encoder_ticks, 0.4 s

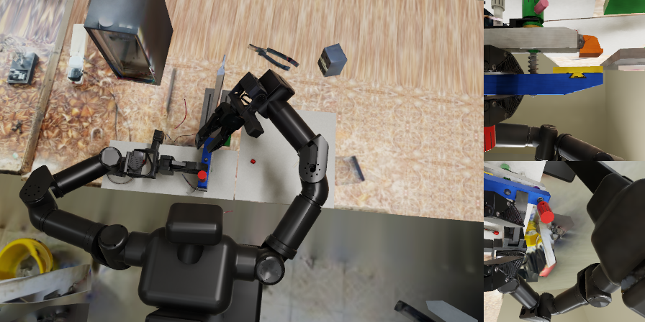R joints 71 -154 -81 -71 -74 -64 98, 336 18 313, -59 56 -57, -6 68 73, 43. L joints 110 103 92 -122 149 37 -19, 307 26 143, 4 -100 -2, 0 -2 100, 26. Camera -20 -146 1445, 28 3 -96, 13 -99 0
2858,291,1125,1242,1208,1315,3159,43,3299,3222,3090,658,3748,2473,1832,26

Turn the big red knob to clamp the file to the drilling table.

2751,244,1167,1243,1281,1299,3183,43,3299,3222,3090,658,3748,2473,1832,0
